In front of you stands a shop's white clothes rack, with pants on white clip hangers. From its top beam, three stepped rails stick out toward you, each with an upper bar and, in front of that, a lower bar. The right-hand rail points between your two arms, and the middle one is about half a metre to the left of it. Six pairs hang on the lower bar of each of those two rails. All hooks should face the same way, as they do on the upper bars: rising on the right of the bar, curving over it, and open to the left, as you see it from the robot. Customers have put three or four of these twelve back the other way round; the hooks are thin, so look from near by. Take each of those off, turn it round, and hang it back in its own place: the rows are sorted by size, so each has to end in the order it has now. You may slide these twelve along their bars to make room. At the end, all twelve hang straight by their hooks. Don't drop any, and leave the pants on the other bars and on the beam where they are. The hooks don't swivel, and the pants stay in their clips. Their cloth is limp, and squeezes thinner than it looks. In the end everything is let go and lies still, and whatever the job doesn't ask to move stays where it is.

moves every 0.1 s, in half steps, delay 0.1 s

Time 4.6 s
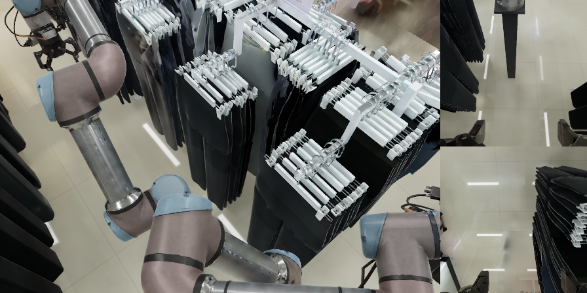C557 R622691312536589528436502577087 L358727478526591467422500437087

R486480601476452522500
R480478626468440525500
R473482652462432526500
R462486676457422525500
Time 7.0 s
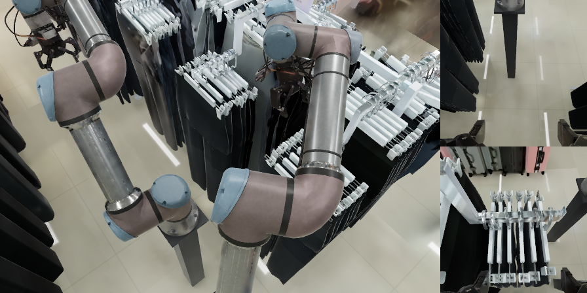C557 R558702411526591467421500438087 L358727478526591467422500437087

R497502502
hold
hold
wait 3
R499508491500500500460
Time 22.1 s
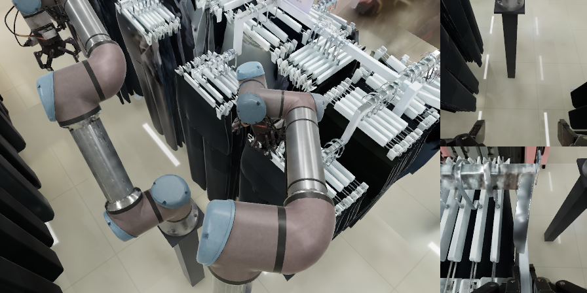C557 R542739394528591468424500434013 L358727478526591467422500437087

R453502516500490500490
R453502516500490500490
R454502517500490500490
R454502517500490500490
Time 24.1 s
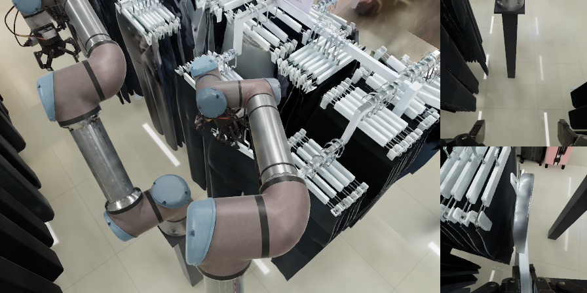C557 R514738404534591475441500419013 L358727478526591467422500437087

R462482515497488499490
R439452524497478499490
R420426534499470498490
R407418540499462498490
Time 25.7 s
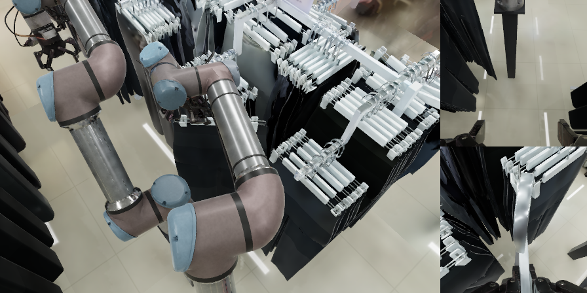C557 R490724419542591500501500400013 L358727478526591467422500437087

R534500512502434499490
R533498507501448497490
R537498503502452499490
R539498499500454500490
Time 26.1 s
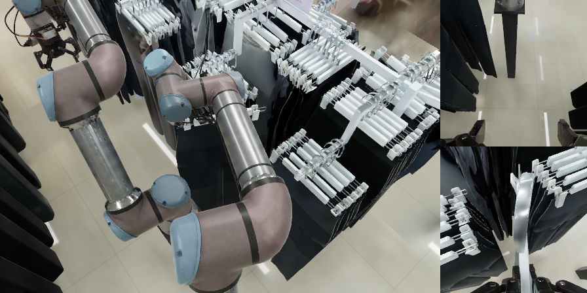C557 R493724421541590512527500404013 L358727478526591467422500437087

R540500496500458500490
R541500490500456500490
R543500485500456500490
R543500482502456499490
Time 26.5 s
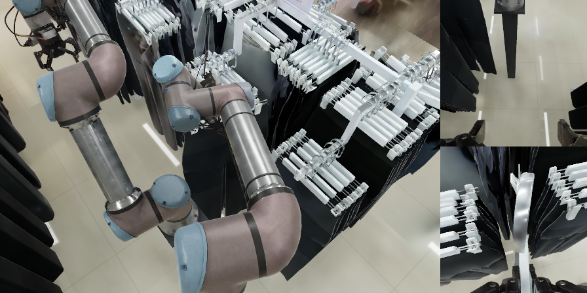C557 R498724421538590519545500411013 L358727478526591467422500437087

R535500485502464499490
R534500483502466499490
R535500480500466500490
R535500478500464500490
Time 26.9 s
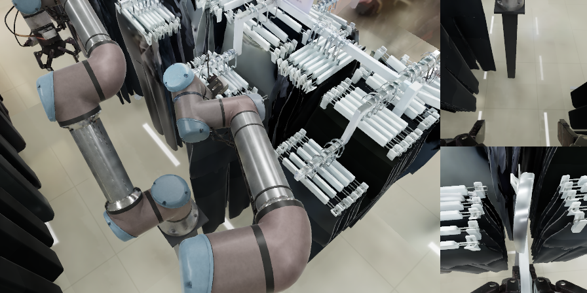C557 R502724419535590525559500419013 L358727478526591467422500437087

R532500480500468500490
R530500476500468500490
R532500475500468500490
R534500471500466500490
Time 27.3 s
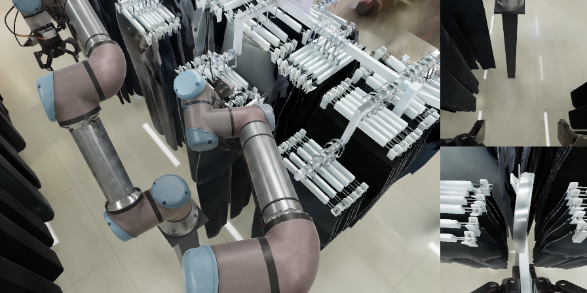C557 R506724416531590530569500428013 L358727478526591467422500437087

R532500472502468499490
R531500471502466499490
R532500468502466499490
R532500468500466500490
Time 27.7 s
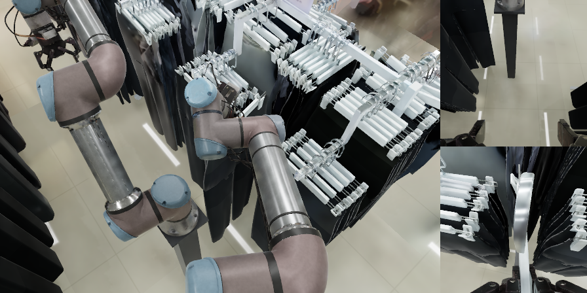C557 R510724413527590534579500438013 L358727478526591467422500437087

R532500465500466500490
R532500465500466500490
R531500464500468500490
R531500464502468499490
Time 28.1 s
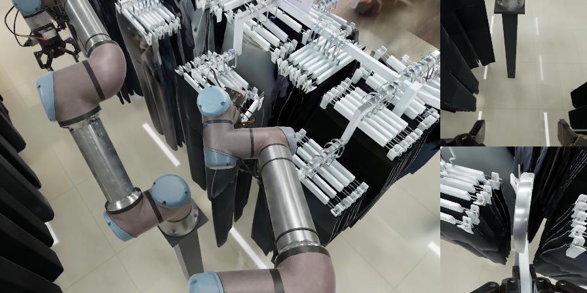C557 R514724409522590537587500450013 L358727478526591467422500437087

R531500464502468499490
R526502470502474499490
R526502470500474500490
R527502468500474500490
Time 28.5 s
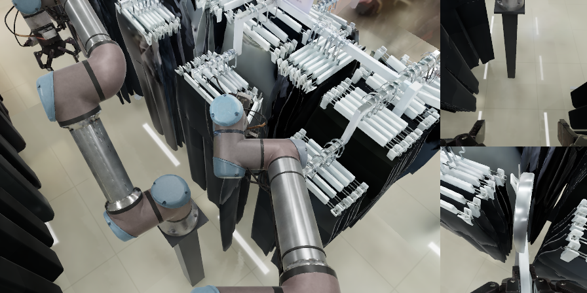C557 R517724405517590540592500462013 L358727478526591467422500437087

R528500466500472500490
R530500465500472500490
R526500467500474500490
R526500467500474500490
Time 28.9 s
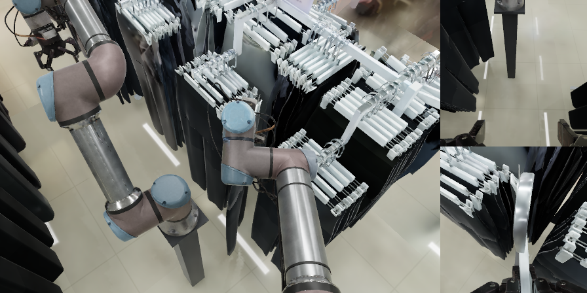C557 R521724401512590542596500472013 L358727478526591467422500437087

R525500465500474500490
R527500464500474500490
R528500461500474500490
R528502461500472500490
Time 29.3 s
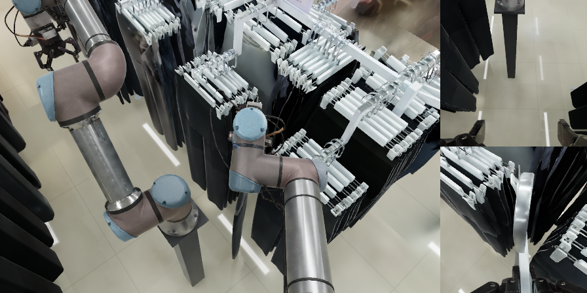C557 R524723397508590543598500483013 L358727478526591467422500437087

R521502470500480500490
R521502470500480500490
R523502469500480500490
R525502465500478500490
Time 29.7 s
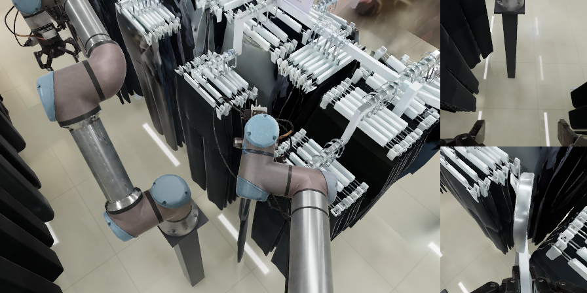C557 R527723393504590544600500492013 L358727478526591467422500437087

R526502462500476500490
R528502461500476500490
R524502463501478502490
R524502463501478502490
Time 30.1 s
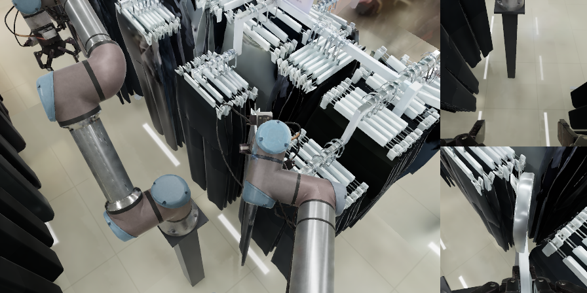C557 R530723389500590544600500502013 L358727478526591467422500437087

R524502463501478502490
R526502462500478500490
R528502461500478500490
R526502460500478500490
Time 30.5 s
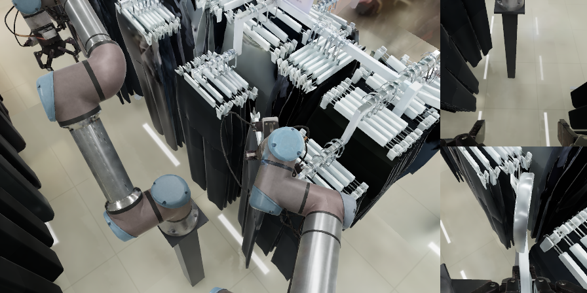C557 R533723384495590544599500511013 L358727478526591467422500437087

R526502460500478500490
R520502468500482500490
R522502467500482500490
R522502467500482500490
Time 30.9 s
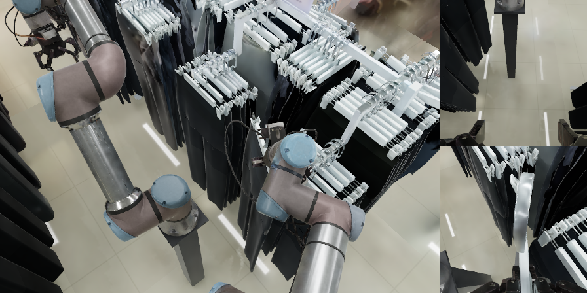C557 R536724380492590543598500520013 L358727478526591467422500437087

R525502465500482500490
R526502462500482500490
R528502461500482500490
R526502460500482500490
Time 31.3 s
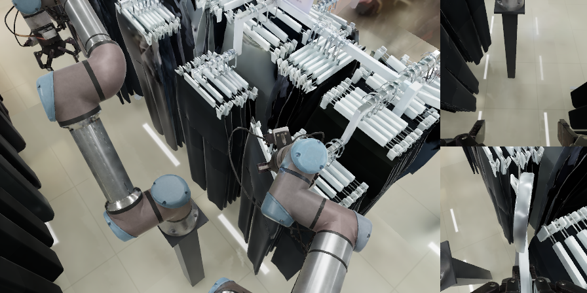C557 R539724376489590543596499527013 L358727478526591467422500437087

R526502460500480500490
R520502468498486501490
R520502468499486503490
R522502467499486503490
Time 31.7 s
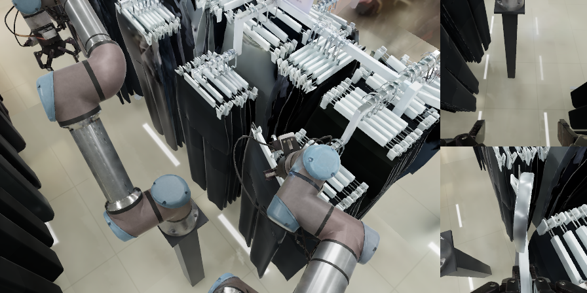C557 R543724371486590542594499534013 L358727478526591467422500437087

R525500465501486502490
R526500462500486500490
R528500461500484500490
R528502461500484500490
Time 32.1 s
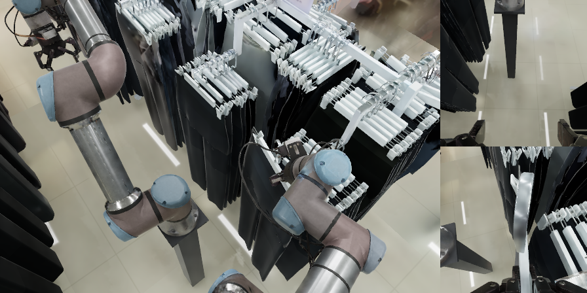C557 R546723367483590541592500539013 L358727478526591467422500437087

R528502461500484500490
R527500464500486500490
R527502464500486500490
R527502464500488500490
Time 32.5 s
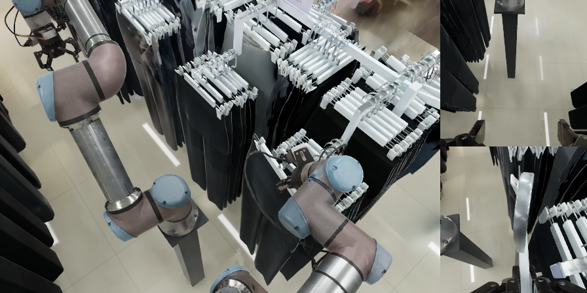C557 R549724362480590539589500545013 L358727478526591467422500437087

R529504463501488502490
R529504463501488502490
R524502471501490502490
R522510472500490500490
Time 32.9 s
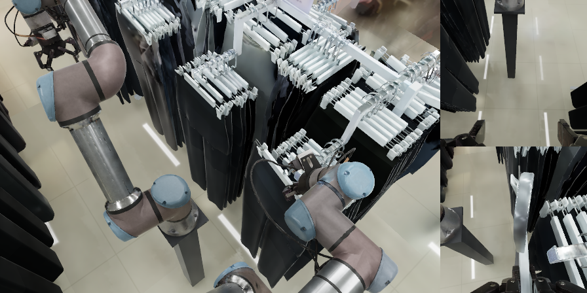C557 R552724358478590538587500550013 L358727478526591467422500437087

R522516474500492500490
R523522473500492500490
R522528472500492500490
R524530471500492500490
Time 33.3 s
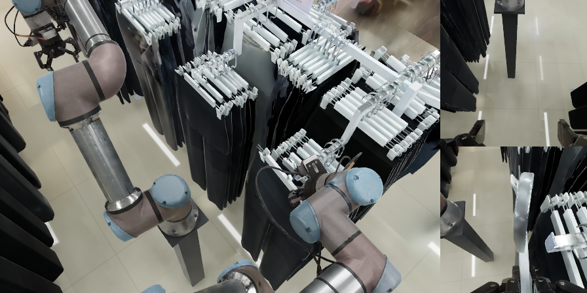C557 R555726355477590538585500553013 L358727478526591467422500437087

R524532471500492500490
R524532471501492502490
R522532472501494502490
R522532472501494502490
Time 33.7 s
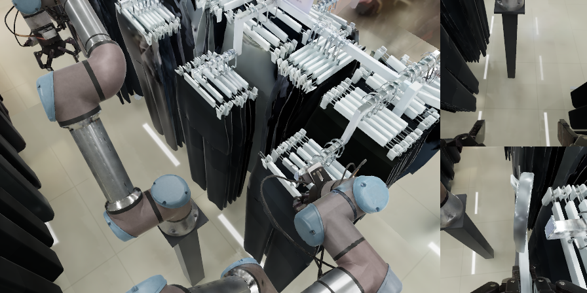C557 R558729351476590537583499556013 L358727478526591467422500437087

R523532473500494500490
R523532473500494500490
R523532473498494501490
R525532472498494501490
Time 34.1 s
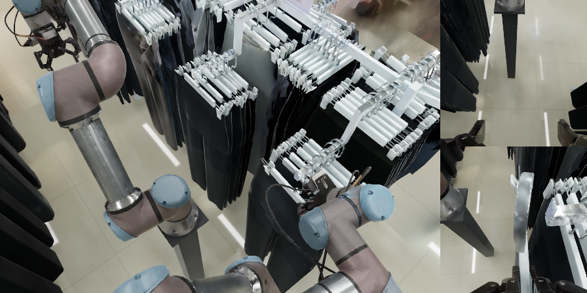C557 R561733348475590537582499558013 L358727478526591467422500437087

R525534472498494501490
R525534472499494503490
R527530468501494502490
R529524467501494502490
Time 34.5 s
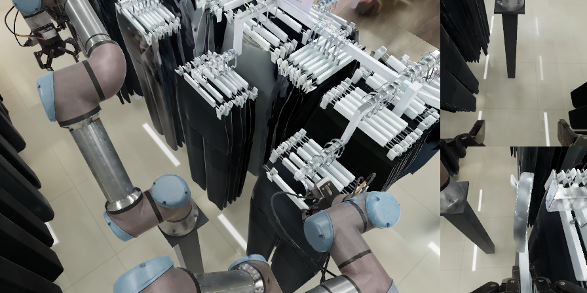C557 R564736345474590536580500560013 L358727478526591467422500437087

R525518472
R526512488
R528508503
R530506517
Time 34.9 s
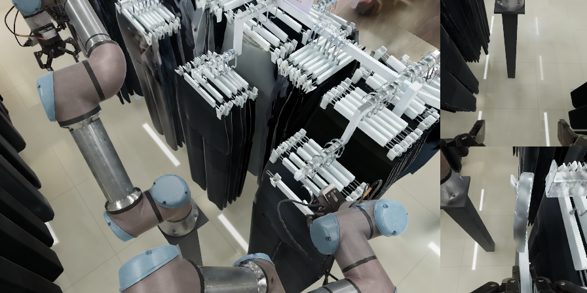C557 R567739342473589536579499562013 L358727478526591467422500437087

R535502525
R536500531
R536500534
R537500536
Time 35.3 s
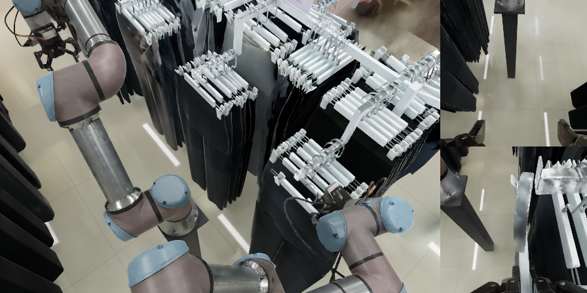C557 R571739344473589535579500562013 L358727478526591467422500437087

R533500534
R529500534
R523500533
R519500533
